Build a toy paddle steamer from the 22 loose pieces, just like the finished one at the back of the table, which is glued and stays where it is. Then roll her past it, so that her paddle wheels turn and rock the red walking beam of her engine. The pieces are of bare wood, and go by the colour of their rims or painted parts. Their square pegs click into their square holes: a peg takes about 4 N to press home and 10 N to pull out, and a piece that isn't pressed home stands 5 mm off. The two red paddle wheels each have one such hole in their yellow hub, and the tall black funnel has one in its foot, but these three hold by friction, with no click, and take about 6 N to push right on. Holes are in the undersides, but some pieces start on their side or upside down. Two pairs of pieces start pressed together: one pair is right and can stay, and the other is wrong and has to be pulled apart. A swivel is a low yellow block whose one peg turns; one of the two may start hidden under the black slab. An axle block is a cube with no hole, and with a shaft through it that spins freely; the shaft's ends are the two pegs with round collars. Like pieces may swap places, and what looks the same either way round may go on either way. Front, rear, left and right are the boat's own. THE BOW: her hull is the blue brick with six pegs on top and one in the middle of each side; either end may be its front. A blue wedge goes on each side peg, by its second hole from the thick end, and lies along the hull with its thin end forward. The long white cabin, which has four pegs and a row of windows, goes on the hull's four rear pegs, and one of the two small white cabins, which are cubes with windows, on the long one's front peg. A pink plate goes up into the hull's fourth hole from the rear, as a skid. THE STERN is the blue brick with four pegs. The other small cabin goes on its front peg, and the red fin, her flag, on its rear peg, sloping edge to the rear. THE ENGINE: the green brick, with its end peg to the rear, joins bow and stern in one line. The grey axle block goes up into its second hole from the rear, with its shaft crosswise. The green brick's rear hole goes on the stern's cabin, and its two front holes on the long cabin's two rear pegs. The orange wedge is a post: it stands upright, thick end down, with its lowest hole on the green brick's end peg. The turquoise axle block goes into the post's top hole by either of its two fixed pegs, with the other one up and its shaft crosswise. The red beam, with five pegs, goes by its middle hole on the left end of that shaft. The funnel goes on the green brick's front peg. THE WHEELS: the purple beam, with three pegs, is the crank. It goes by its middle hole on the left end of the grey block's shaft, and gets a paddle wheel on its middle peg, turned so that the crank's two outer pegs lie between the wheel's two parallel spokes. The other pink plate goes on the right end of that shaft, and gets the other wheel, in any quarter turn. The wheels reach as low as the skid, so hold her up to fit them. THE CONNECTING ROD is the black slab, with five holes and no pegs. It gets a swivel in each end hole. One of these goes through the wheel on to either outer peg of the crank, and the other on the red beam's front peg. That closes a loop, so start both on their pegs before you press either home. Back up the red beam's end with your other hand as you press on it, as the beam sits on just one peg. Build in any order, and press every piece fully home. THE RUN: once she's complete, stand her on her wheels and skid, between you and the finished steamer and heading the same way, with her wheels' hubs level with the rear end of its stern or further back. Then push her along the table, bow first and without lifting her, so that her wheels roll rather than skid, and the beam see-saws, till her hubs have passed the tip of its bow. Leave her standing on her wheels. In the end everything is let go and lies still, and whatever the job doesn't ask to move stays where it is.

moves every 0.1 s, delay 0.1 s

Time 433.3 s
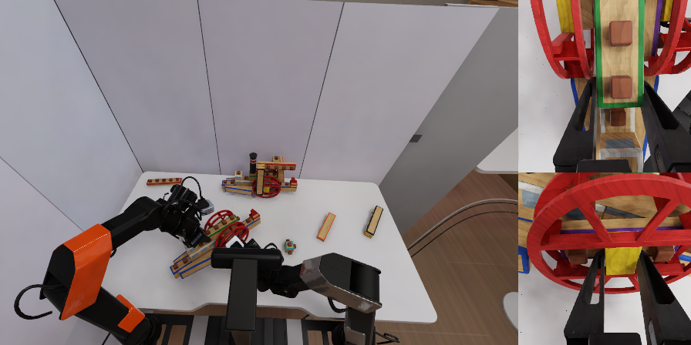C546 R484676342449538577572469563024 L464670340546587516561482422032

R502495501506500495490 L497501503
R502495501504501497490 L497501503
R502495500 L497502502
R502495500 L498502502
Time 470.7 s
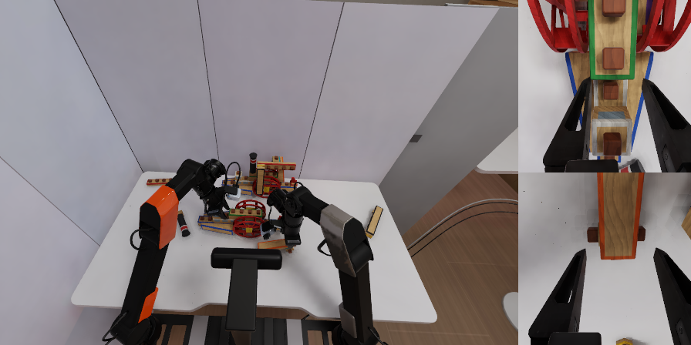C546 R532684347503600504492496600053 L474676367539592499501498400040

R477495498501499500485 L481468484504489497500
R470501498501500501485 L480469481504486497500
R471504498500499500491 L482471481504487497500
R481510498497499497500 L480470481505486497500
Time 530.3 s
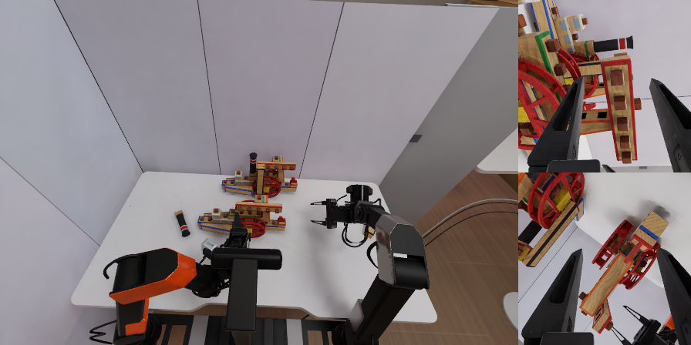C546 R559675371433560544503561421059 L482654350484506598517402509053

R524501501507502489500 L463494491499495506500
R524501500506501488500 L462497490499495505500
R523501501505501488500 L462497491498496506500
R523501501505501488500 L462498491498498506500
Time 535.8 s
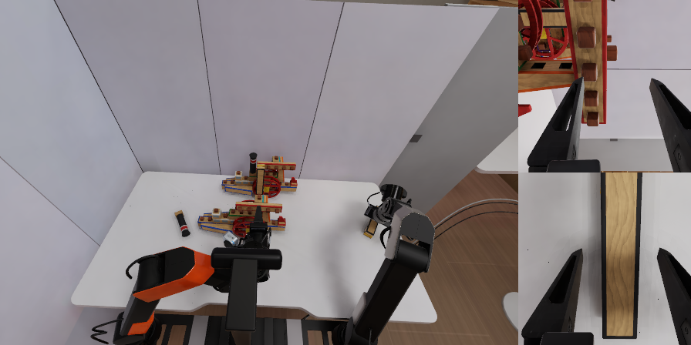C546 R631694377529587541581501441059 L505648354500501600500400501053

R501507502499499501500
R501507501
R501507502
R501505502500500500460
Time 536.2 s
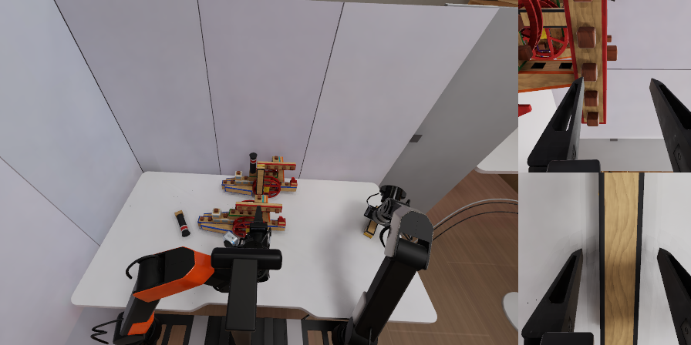C546 R632696378529587540581500442059 L505648354500501600500400501053

R500503501500500500460
R499501500500500501460
R499500499500500501470
R499500499500500500470
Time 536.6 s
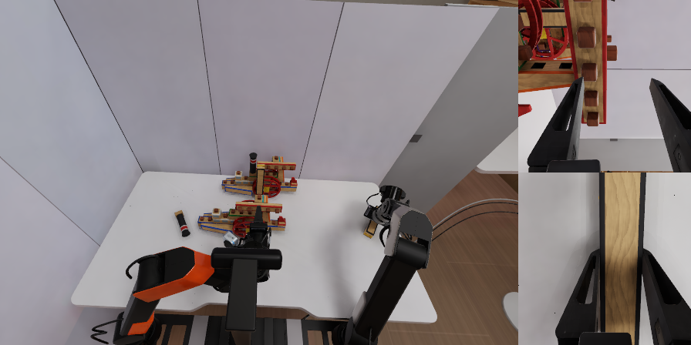C546 R632697378529587540581500442031 L505648354500501600500400501053

R499500499500500500470
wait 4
L487498493500501500506
L474496487501503500506
L474493487
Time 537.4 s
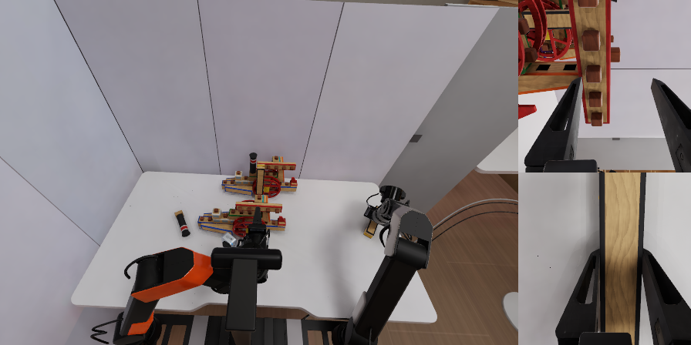C546 R632697378529587540581500442031 L503649353502502600502400502057

L471486491501504498500
L468482493502506498500
L461477494502507498500
L462469504503511498500
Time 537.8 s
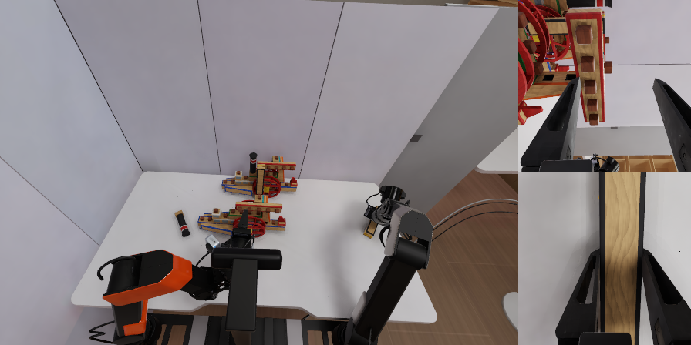C546 R632697378529587540581500442031 L492646348512500599502400500058

L462462514504516498500
L464464523504516497500
L466468526504515498500
L472479526504514500500
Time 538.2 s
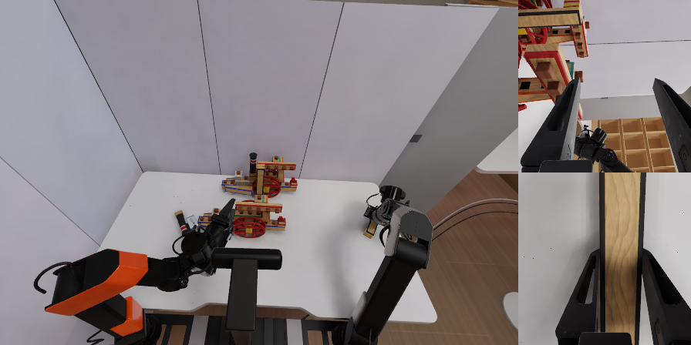C546 R632697378529587540581500442031 L484635355540496592502400495058

L476488526504514501500
L480498524505514503500
L481507522505513505500
L484514519505513506500
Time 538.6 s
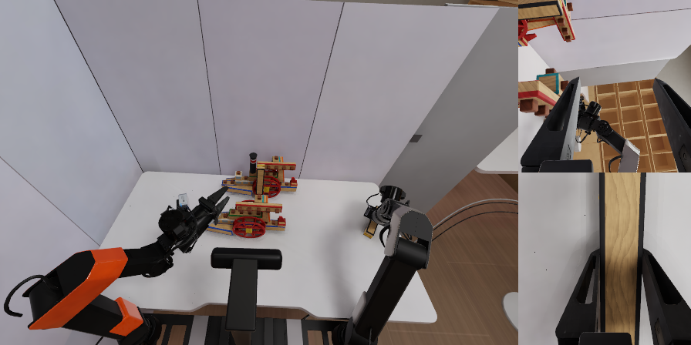C546 R632697378529587540581500442031 L480633361560492580502401489058

L487518517505513507500
L490522513506513507500
L493525510507513507500
L496527507506513508500
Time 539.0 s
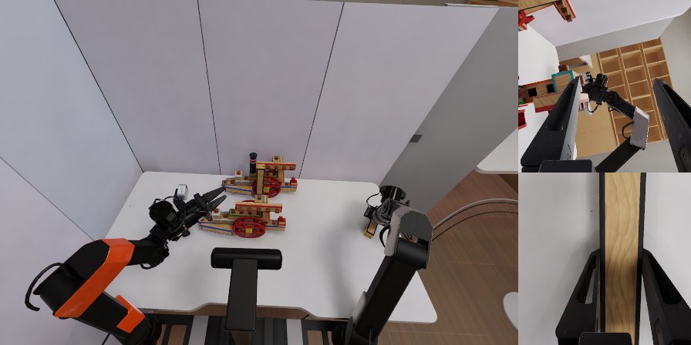C546 R632697378529587540581500442031 L478638363579490560506403476058

L498529504505514508500
L499527499503515505500
L500524497500514504500
L499519500498508503500
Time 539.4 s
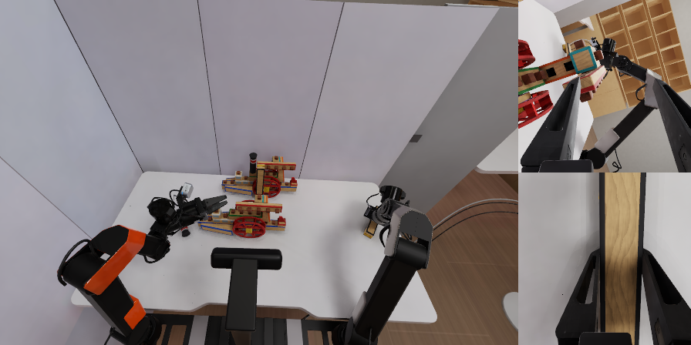C546 R632697378529587540581500442031 L479647361592494539507405469058

L499512500493507500500
L499509496489510499500
L498506499493506499500
L497506502490503499500
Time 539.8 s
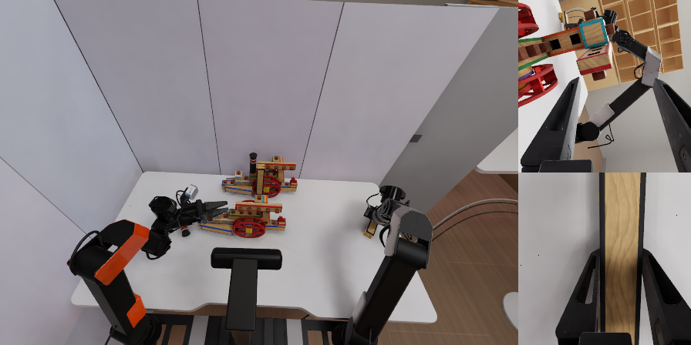C546 R632697378529587540581500442031 L479650359596497529504403478058

L497507501484504498500
L499506503486503498500
L502506505491501499500
L504506505492500499500
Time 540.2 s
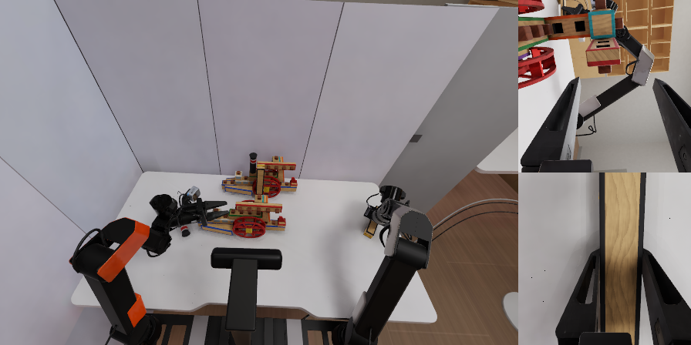C546 R632697378529587540581500442031 L479652359597499525500400493058

L504506504492500499500
L503504502496500500500
L501502502
hold
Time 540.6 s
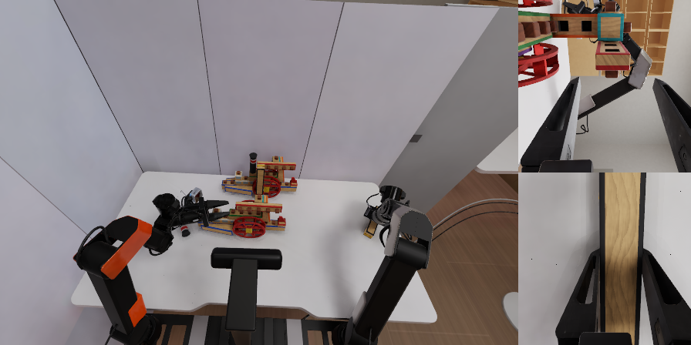C546 R632697378529587540581500442031 L481654360597500524500400502058

hold
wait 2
L509501502
L517502503500501500500
L520503502
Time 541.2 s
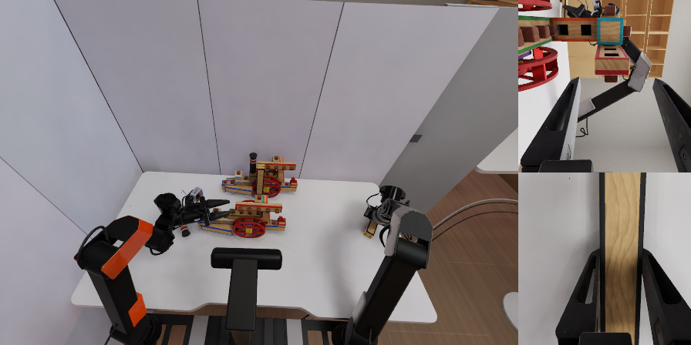C546 R632697378529587540581500442031 L482653361597500525499400502058

L512504502
L510503502
L509502503
L510501502
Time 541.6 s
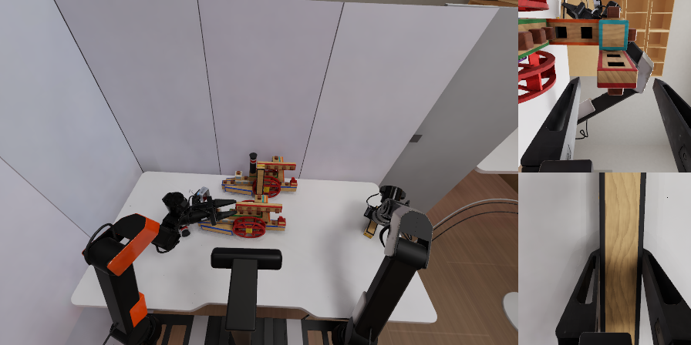C546 R632697378529587540581500442031 L488654361597500524499400502058

L509501502
L509501501
L507501501
L506501501
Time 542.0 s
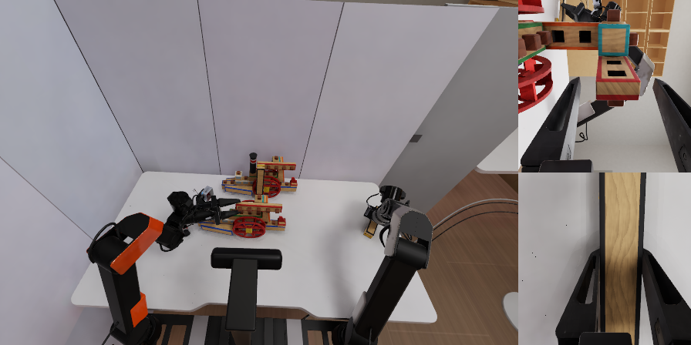C546 R632697378529587540581500442031 L490654362597500524499400502058

L506501502
L504501501500501500460
L502501500500501500460
L501501500500500500460
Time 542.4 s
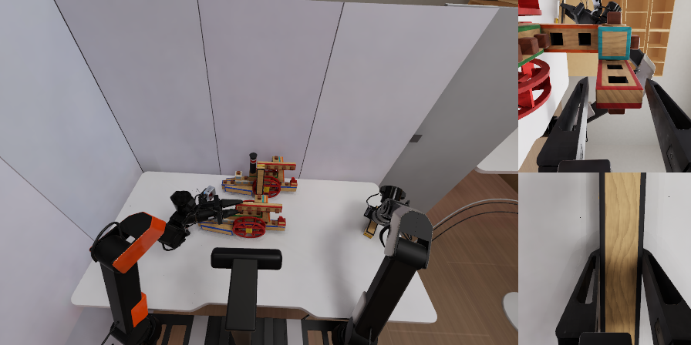C546 R632697378529587540581500442031 L492654363597500524499400502038

L500501500500500500469
L500501499500500500469
L500501500500500500469
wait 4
R499488500500499500490
R498476500
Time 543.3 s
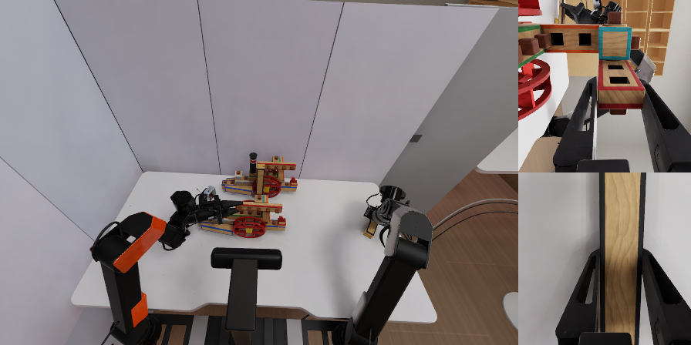C546 R632696378528588539581500442031 L492654363597500523499400502032

R489466500498492496490
R482458502499486492490
R475461500499484491490
R474466499499483491490
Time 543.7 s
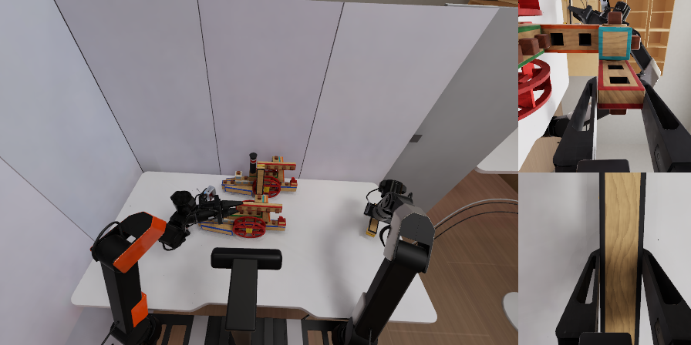C546 R627688376527589537588493452031 L492654363597500523499400502032

R473472497498483490490
R473474497498483490490
R472475497498482491490
R473477497498483491490
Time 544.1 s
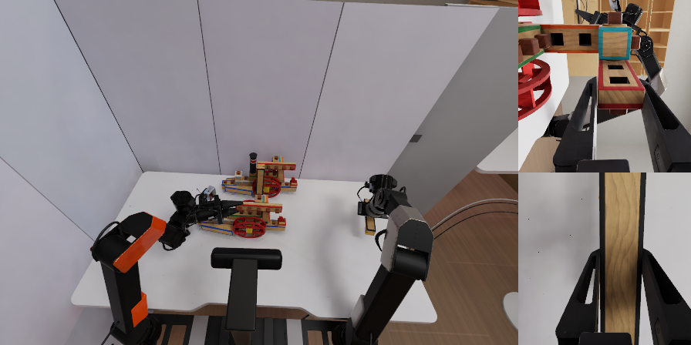C546 R615679373529588538595478479031 L492654363597500523499400502032

R473478497499483490490
R473478497499482490490
R473479496499483491490
R473481496498483491490
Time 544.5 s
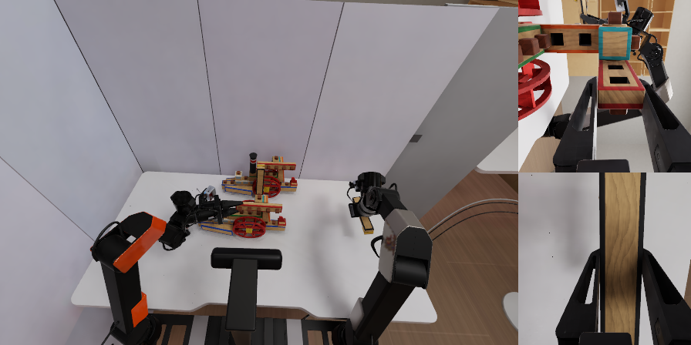C546 R605673371530586540594465504031 L492654363597500523499400502032

R472482497498483490490
R472482497499483490490
R472483496499482491490
R473484496499482491490
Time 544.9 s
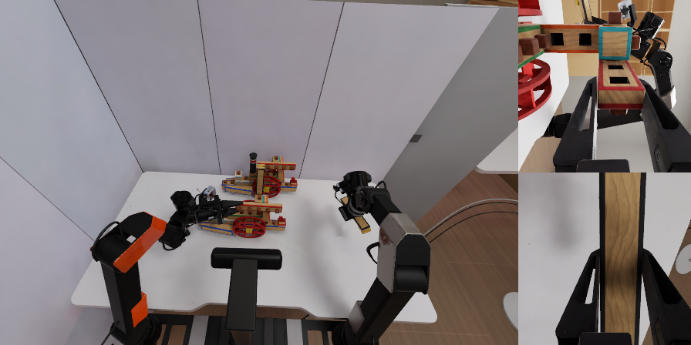C546 R595669369532585542586456526031 L492654363597500523499400502032

R474485496499483491490
R473485496499483491490
R474486495499483490490
R473487495500483490490
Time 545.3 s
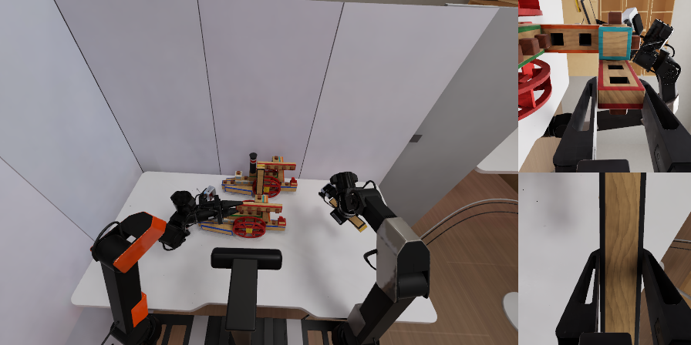C546 R584665366532583545568446550031 L492654363597500523499400502032

R473489495500483491490
R474490494499483491490
R475491493499483490490
R474492494499483490490
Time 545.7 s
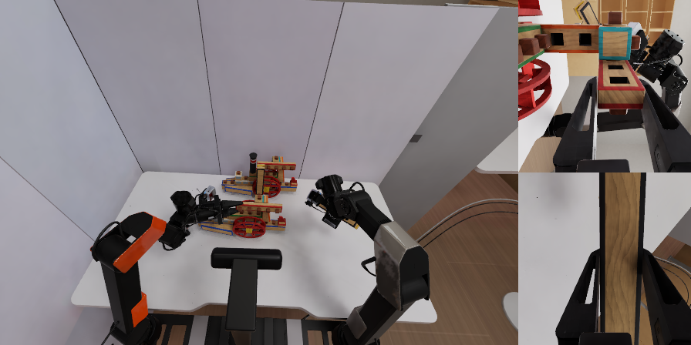C546 R574662363533580550546440566031 L492654363597500523499400502032

R474493494499483490490
R475494493499483490490
R475495492499483490490
R476496492500483490490
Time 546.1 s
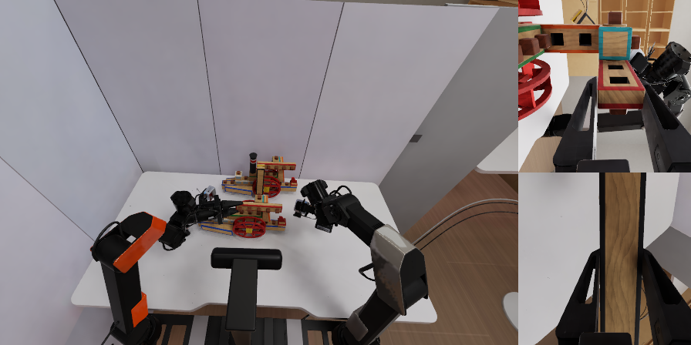C546 R566661361532578554523438575031 L492654363597500523499400502032

R476497492500483490490
R476497492500483490490
R476498492500483490490
R477499492500484490490
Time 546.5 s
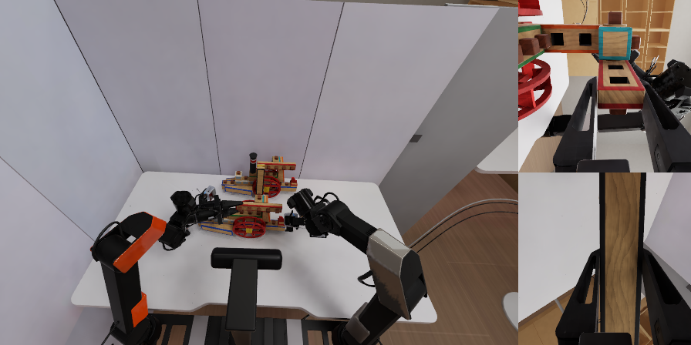C546 R556661356531574560491440579031 L492654363597500523499400502032

R477500491501484490490
R476501491501484490490
R476502491501483490490
R477503492501484490490
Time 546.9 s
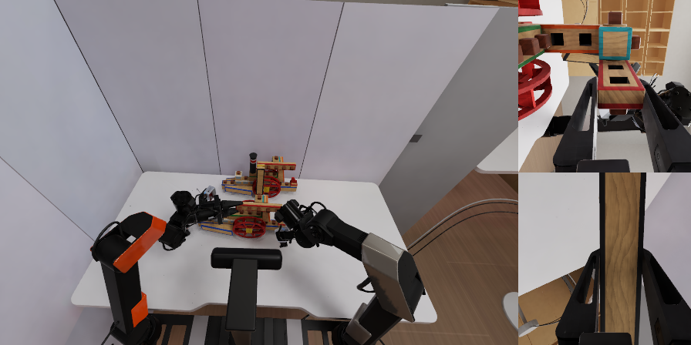C546 R548662352528570566463445575031 L492654363597500523499400502032

R477504491501484490490
R476504491501484489490
R474505491501484489490
R473506492501484489490
